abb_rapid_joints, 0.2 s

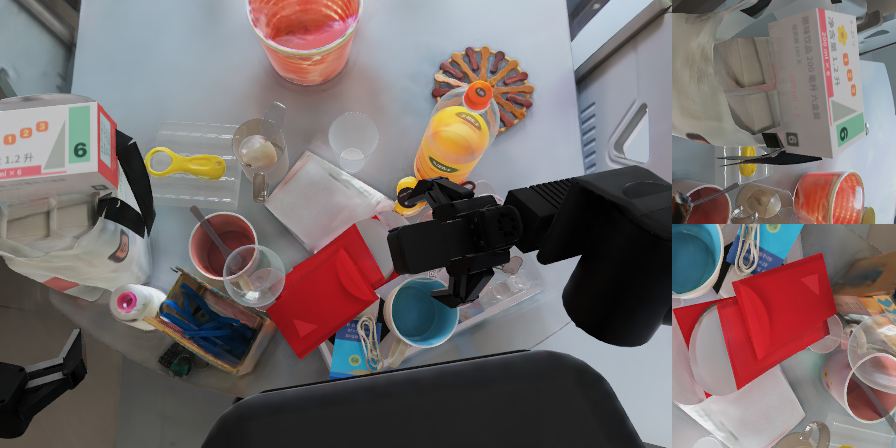R joints -31 -59 62 -146 -1 64 48, 283 -104 189, 10 41 -91, 98 10 15, 107. L joints 61 13 43 -158 29 46 -24, 250 337 258, 77 -20 -60, -25 -97 0, 107. Camera 159 20 898, 23 -3 -97, -14 -99 0
T_ROB_R: MoveAbsJ [-30.9,-59.2,62.5,-146.3,-0.8,63.5,47.7], vmax, fine, tool0;
T_ROB_R: g_MoveTo 106.6;
T_ROB_L: MoveAbsJ [60.6,13.1,42.7,-157.7,28.6,46.0,-24.2], vmax, fine, tool0;
T_ROB_L: g_MoveTo 106.6;

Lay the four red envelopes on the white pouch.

T_ROB_R: MoveAbsJ [-33.5,-57.1,67.0,-144.9,2.5,62.5,49.2], vmax, fine, tool0;
